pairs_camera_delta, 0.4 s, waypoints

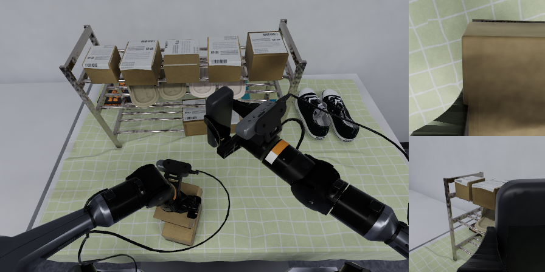R 34 -52 455, -68 -58 44, 73 -57 38, 62. L -75 192 612, 12 45 89, 96 19 -22, 91. Camera 749, -3 -58 -82

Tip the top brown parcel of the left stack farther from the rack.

R: position x=+0 y=+0 z=+0 rotation rx=+0.1 ry=-0.1 rz=+0.0 grip=-41 | L: position x=-8 y=-59 z=+34 rotation rx=+12.1 ry=+5.4 rz=-8.9 grip=-2
